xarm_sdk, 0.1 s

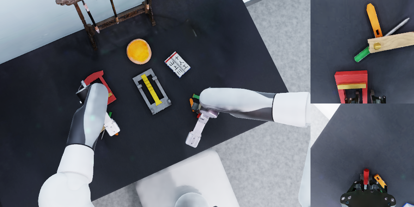R 380 -145 12, -2 3 -100, 69 72 0, 11. L 594 228 14, 25 7 -97, -23 97 0, 29. Camera 332 64 1274, 11 -4 -99, -34 -94 0
right.set_servo_cartesian([380.2, -144.8, 11.6, 179.9, -2.1, 136.3])
right.set_gripper_position(139)
left.set_servo_cartesian([593.7, 227.6, 14.1, 179.7, 15.1, -166.6])
left.set_gripper_position(356)

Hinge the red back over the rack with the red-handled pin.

right.set_servo_cartesian([380.4, -144.8, 11.8, 179.9, -2.1, 136.3])
right.set_gripper_position(0)
left.set_servo_cartesian([593.9, 227.7, 14.2, 179.7, 15.1, -166.6])
left.set_gripper_position(363)
